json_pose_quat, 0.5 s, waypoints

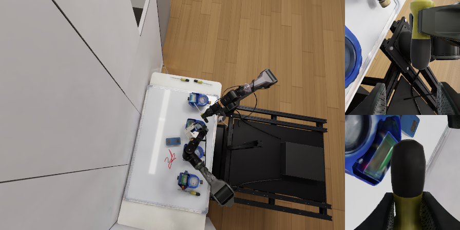R 179 -167 226, 60 51 -61, 40 47 79, 18. L 182 -84 242, -37 -77 -53, -43 -36 83, 38. Camera 342 119 1288, 4 -24 -97, -99 -16 0
{"right": {"position": [0.179, -0.167, 0.226], "rotation": [0.206, 0.336, 0.833, 0.388], "gripper": 0.018}, "left": {"position": [0.182, -0.084, 0.242], "rotation": [0.483, 0.823, -0.293, -0.050], "gripper": 0.038}}

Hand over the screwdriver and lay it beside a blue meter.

{"right": {"position": [0.177, -0.164, 0.234], "rotation": [0.217, 0.319, 0.826, 0.410], "gripper": 0.001}, "left": {"position": [0.180, -0.096, 0.248], "rotation": [0.491, 0.819, -0.292, -0.045]}}
